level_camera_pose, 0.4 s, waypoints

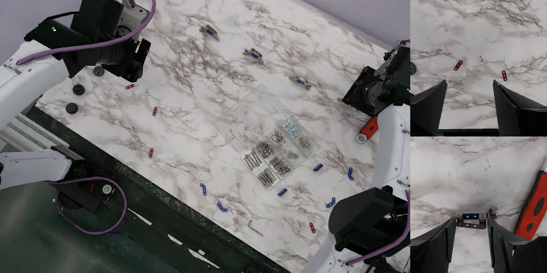R 412 724 236, 24 88 41, 86 0 -51, 38. L -196 645 304, 23 89 40, 86 0 -50, 57. Camera 770, -1 98 19, 100 1 0
R603681309524588541586500449038 L451661326523589540586500450057

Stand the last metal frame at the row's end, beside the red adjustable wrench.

R604683308524589539585500448000 L451661326523589540586500450058
